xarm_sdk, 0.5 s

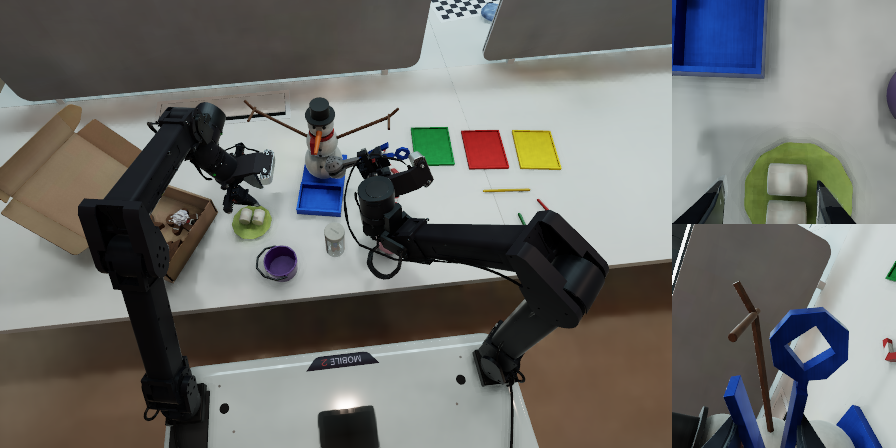R 407 -128 192, 97 -19 -14, -21 -40 -89, 30. L 404 145 108, -5 -45 -89, -99 16 -3, 46. Camera -101 5 824, 49 -3 -87, -11 -99 -2
right.set_servo_cartesian([407.2, -128.1, 191.8, -99.1, -25.2, -97.2])
right.set_gripper_position(288)
left.set_servo_cartesian([403.5, 145.5, 107.6, -178.3, -26.6, -99.8])
left.set_gripper_position(441)

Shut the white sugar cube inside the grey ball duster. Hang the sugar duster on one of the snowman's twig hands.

right.set_servo_cartesian([406.0, -129.2, 189.6, -119.4, -72.8, -74.0])
right.set_gripper_position(257)
left.set_servo_cartesian([404.8, 172.5, 69.5, -180.2, -20.0, -102.5])
left.set_gripper_position(446)
